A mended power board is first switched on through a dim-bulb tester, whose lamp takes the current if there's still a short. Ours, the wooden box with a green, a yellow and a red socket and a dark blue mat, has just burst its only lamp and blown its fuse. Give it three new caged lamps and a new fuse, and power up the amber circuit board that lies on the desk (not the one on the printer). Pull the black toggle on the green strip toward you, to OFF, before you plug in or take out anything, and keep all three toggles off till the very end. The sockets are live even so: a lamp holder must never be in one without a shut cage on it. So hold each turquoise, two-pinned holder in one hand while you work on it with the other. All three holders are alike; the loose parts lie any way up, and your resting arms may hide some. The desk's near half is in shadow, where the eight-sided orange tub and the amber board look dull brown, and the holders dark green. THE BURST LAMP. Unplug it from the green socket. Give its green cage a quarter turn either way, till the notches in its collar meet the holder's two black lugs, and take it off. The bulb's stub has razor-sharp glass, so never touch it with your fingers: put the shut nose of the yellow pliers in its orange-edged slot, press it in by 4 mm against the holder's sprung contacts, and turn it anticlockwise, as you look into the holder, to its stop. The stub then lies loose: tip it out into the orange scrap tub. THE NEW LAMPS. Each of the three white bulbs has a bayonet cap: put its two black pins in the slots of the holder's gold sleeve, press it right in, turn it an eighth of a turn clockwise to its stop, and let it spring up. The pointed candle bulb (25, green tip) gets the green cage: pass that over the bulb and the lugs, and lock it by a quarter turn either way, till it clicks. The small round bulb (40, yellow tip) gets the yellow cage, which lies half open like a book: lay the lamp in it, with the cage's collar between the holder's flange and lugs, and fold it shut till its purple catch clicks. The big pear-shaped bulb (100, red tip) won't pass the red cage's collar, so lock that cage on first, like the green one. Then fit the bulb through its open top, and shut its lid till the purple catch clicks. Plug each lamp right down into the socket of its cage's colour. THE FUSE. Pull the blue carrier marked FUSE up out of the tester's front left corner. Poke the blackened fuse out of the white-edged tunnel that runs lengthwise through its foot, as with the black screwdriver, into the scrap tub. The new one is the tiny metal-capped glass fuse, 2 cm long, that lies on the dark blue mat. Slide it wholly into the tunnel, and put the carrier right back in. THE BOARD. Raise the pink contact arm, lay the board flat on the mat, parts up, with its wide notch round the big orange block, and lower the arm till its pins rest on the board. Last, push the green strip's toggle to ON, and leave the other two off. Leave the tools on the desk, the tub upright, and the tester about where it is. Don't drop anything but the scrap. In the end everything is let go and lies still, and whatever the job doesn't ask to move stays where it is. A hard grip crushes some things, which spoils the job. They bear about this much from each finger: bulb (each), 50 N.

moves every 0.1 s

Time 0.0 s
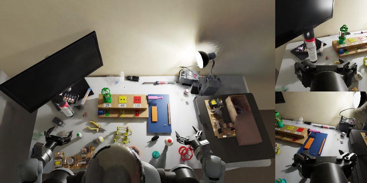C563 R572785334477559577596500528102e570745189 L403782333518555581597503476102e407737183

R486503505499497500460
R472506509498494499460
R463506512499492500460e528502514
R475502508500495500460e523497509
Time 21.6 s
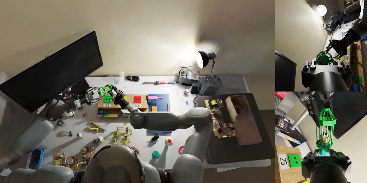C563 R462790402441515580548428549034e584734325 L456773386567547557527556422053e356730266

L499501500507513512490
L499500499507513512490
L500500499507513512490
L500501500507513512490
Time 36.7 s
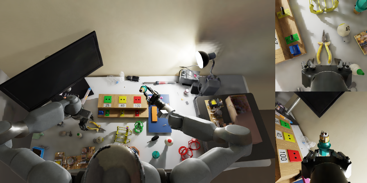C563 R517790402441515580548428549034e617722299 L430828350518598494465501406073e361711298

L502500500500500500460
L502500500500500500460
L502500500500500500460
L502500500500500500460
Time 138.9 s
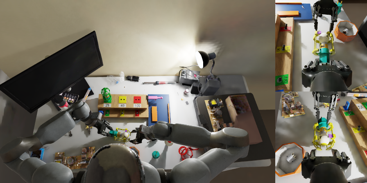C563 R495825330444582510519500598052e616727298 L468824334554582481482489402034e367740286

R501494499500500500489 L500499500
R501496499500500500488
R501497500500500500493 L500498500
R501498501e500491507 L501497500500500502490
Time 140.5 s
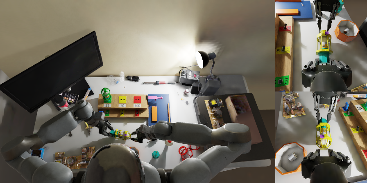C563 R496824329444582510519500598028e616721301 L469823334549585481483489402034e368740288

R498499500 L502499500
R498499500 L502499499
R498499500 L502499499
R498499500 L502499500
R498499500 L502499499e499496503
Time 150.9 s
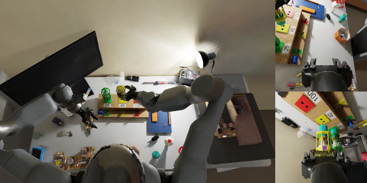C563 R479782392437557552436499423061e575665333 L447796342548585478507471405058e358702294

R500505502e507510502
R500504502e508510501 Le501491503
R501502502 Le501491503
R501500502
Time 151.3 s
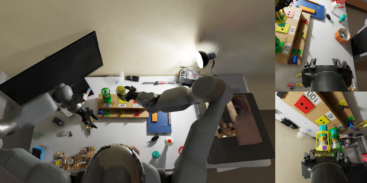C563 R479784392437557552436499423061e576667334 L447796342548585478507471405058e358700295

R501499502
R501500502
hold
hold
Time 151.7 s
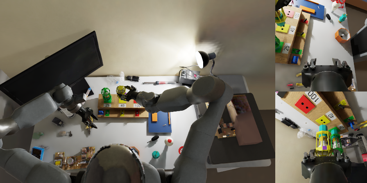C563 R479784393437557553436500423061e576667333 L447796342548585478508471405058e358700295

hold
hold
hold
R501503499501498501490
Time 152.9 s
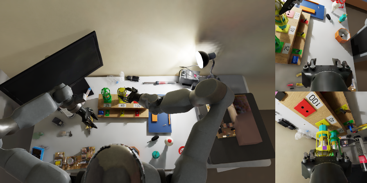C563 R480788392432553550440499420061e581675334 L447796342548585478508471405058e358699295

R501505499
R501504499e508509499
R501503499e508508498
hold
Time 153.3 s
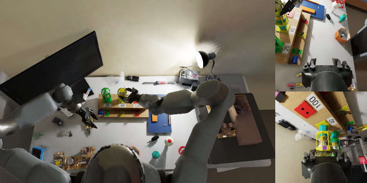C563 R481790392432553550440499420061e583677334 L447796342548585478508471405058e358699295

hold
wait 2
R500503499
R500506499
R501507499
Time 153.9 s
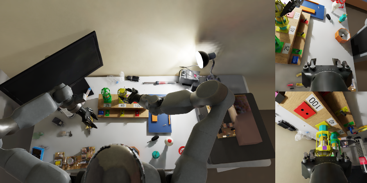C563 R481791391432553550440499420061e583678334 L447796342548585478508471405058e358699295

R501507499
R501506499e505509500
R501507499e506510499
R502508499
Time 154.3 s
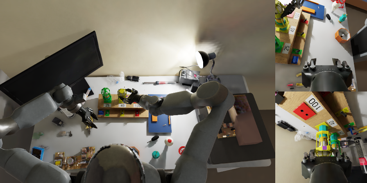C563 R481792392431552550441499420061e584681334 L447796342548585478508471405058e358699295

R503508498
R503508498
R503508498
R504508498
R504508497
R504508497
R504508497
R504508497
R504508497
R502504499500500499490
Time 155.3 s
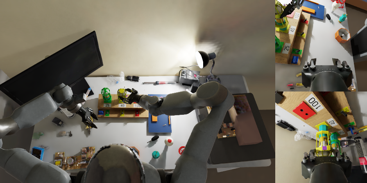C563 R480792392431552550441499420061e584682334 L447796342548585478508471405058e358699295

R500499501500500500490
R500500500500500500519
R501501500500500500519
R501501500500500500517
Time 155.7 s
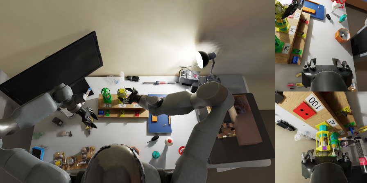C563 R480792392431552550441499420075e584682334 L447796342548585478508471405058e358699295

R501501500500500500507
hold
hold
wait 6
R510492493 L503500496504506499500
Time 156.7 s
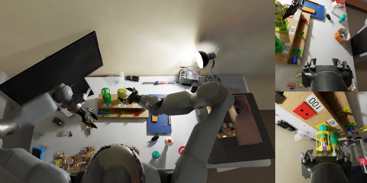C563 R481792392431552550441499420078e585681333 L447796342548585478506472404058e358699295

R521484485 L506500492509513498500
R516486488 L505500492506510499500
R515486487 L504500492506509499500
R520483483499500501500e529491479 L505500492509512498500
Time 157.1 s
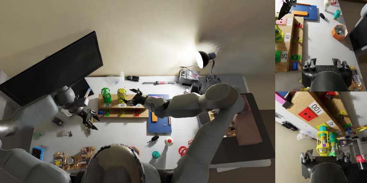C563 R488786386431552550441499419078e592677328 L450796339547586480490483402058e357699294

R517486487e527495481 L505499491506509498500
R516489484495505505500 L505500491506510498500
R519488478491507509500 L506501491509513498500
R523490476488509511500 L508500488511515498500
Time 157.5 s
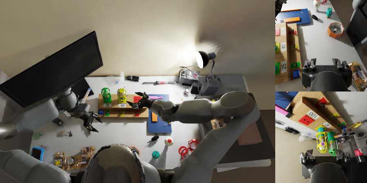C563 R497782379430550551435487425078e604676318 L452796336546587482472495404058e356699292

R521492478488510511500 L508499487511516497500
R519492478488510511500 L508499487510516497500
R519492478488510512500e533513463 L508500488510515498500
R520493478488510512500e533514459 L509500488510516498500
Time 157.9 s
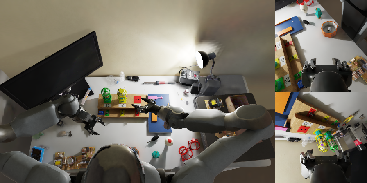C563 R505780371430548553429464439078e616679305 L456796332545588485451511413058e355699290

R520493478487510512500 L509500488510516497500
R519493478487509512500 L510500489510515497500e497505492
R519492479488509512500 L510500488510515497500
R520492479488510511500 L512500488511516497500
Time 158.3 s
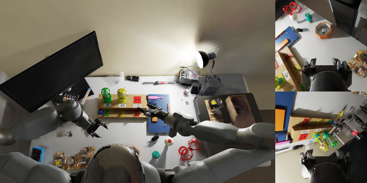C563 R514777362429545554430443457078e626685286 L460797328546588488434525430058e355700288

R520492479488510511500 L511500489511516497500
R519491479488510512500 L512501488510516497500
R519491480488510512500e514533427 L511502488510515498500
R519490481489510512500 L512501488510515498500
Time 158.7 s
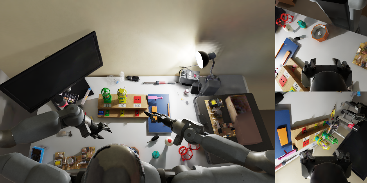C563 R522776353430544556436426478078e632694261 L464797324547588492421538452058e355700288

R520489482489511512500 L514501488509516497500
R520489483489511512500 L514501489509516497500
R520488483489511513500 L514502489510516497500e501509500
R521490482489511512500e482512442 L515502488510516497500e501510500
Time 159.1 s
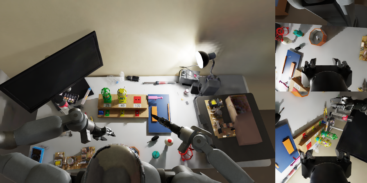C563 R530772345431541559449414501078e627709230 L470798320549587494414546477058e355702288

R521492482489511511500e482502450 L517501489510515497500
R521495480489510511500 L517500491510515497500
R521496480489510512500 L517501490510516497500
R522498480489510512500 L516502490510516498500
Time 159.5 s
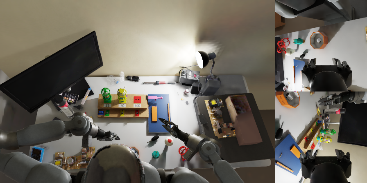C563 R538771337433539563467408522078e619708212 L476798318551586496414551505058e356704290

R522501479490510511500 L517502489510516498500
R522504479490511512500e485477474 L518502490510516497500
R523506479490511512500e489472481 L518503490510516497500
R523511477490510512500 L518503490510516497500
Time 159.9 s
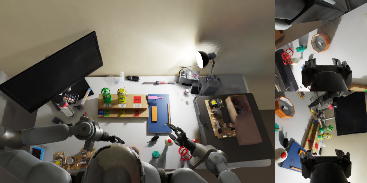C563 R546772329435536567488408537078e612701201 L483799314554584497421552533058e358707294

R523512477491511512500 L519502490509516497500e506512509
R523516477491512513500e493478491 L519502491509515498500e508513511
R523517477491512514500e499477499 L521501493511515497500
R522522475491511513500 L521502492511516497500
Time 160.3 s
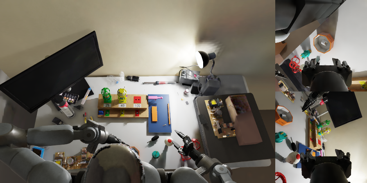C563 R555777320440531574513413547078e609693197 L491799311557582498433548557058e362711299

R522523476492511513500 L520503491509516498500
R522524476493512513500e505491506 L520503493509515498500
R521525477493512513500e511491513 L520504495510514498500
R512519483494506508500 L512504496506509499500
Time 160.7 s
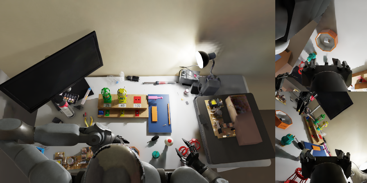C563 R563784312447528580535421550078e610691198 L499800309559581497448541575058e366714305

R512518484496506508500 L512503496505509498500e510497515
R515520483496509511500 L515504498508512498500e514496519
R513520485496508509500e514501517 L513503499507509499500
R514518486496508508500e518501522 L513503499507509499500
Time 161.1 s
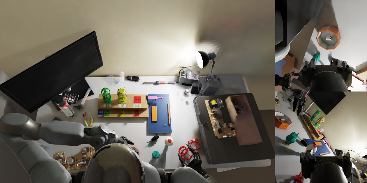C563 R569792306454525585551429549078e612692201 L505801307560580495462534586058e371713312

R513522482495508511500 L517503498508512498500
R512520483496507508500 L513503498506509499500
R513519485497507508500e510510513 L513504500507509499500e515495517
R516520484496510511500e512513517 L517504499509512498500e520493521
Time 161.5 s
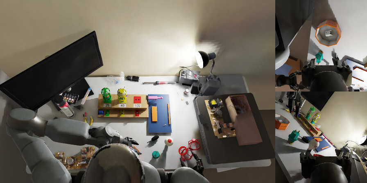C563 R574798300460523589564438545078e615695205 L510802305561579494474527593058e376714317

R511521485495506509500 L514503499506509498500
R512519485496506509500 L513503499506509499500
R515518486497508509500 L515503500508511499500
R513519485497507508500 L515502499507509499500
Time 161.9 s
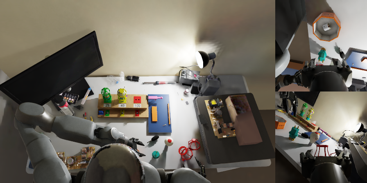C563 R581806293469523592578451538078e620700211 L518802304563577492492516598058e385712324

R503511493498502504500 L514504500507509499500
R497505498e504502509 L515503499507510498500e520493516
Re498499495 L514503500506509498500e519492515
R500498502 L507503502504505499500
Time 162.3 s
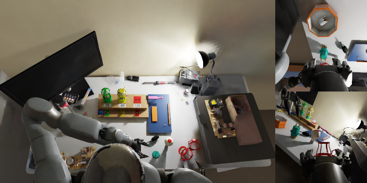C563 R581809291469524592579453539078e623702218 L523803302564576491505508600058e392711329

R500498502 L506502501504504500500
R500498502 L507502501504505500500
R500499502 L507501501503505499500
L505502502503503499500
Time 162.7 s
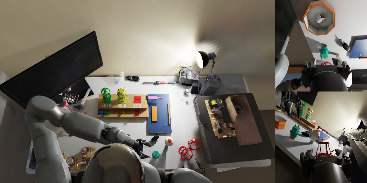C563 R581808291469523592580453538078e623702218 L526804302564576490511503599058e395710331

L506502501503503499500
L507501500503504499500
L506501501503504500500
L504501502
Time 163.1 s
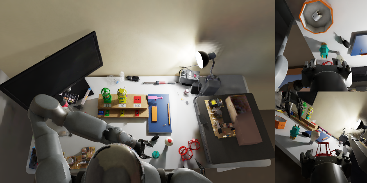C563 R581808291469523592580453539078e623702218 L528804301564576489516500599058e398710332

L501501502
L500501503
L500501502
L500500502
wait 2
R494500512 L505513501500499499500
R488499523499500500500 L509525500
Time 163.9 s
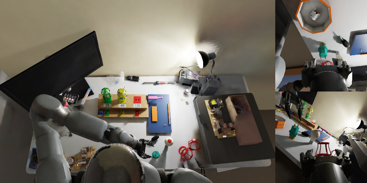C563 R580809294470524592580453538078e623703219 L530807302565576490517499599058e400712333

R489497518e495500490 L505521497
R490500514e490503480 L507515499
R496503515 L512515500500499499500
R496501513 L509512498
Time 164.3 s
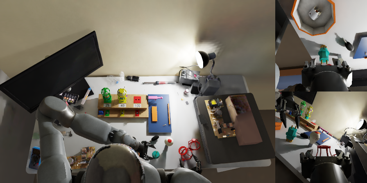C563 R577809301469524592580454539078e622704216 L533813301565575490516499599058e404717333

R496501511e493506488 L507511499
R496504510e491507485 L509510499
R498502513 L509511498
R498501508 L505507500
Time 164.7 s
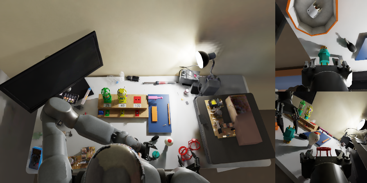C563 R575810306469524592579453539078e620707212 L536817301565575490516499599058e407721334

R498501505 L502503500
R498503504e491505487
R497503505e489507484
R500501506
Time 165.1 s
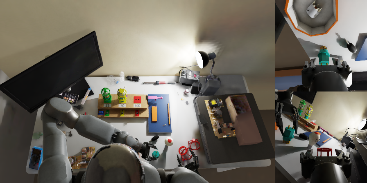C563 R574811307469524592579454539078e617709209 L536818301565575490516499599058e408721334

R499501506
R498501506 Le497504497
R498502504e492505490 Le497504497
R499502501500500500460e492504489 L500499501500500500460
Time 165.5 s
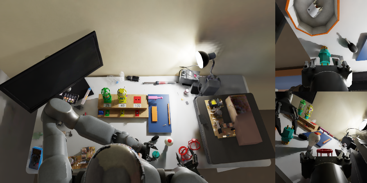C563 R573811310468524592579454540074e616710208 L536818300565575490516499599053e408722333

R502500500500501500460 L499499501500500500460
R501500500500500500460 L499500501500500500460
R501501499500500500460 L500500501500500500468
R501501499500500500460 L500500500500500500468
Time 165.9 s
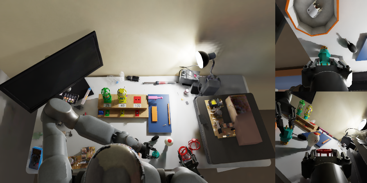C563 R574811310469524592580454539054e615711207 L536818301565575490516499599034e407722333

R501501499499500500460 L500500500500500500468
hold
hold
hold
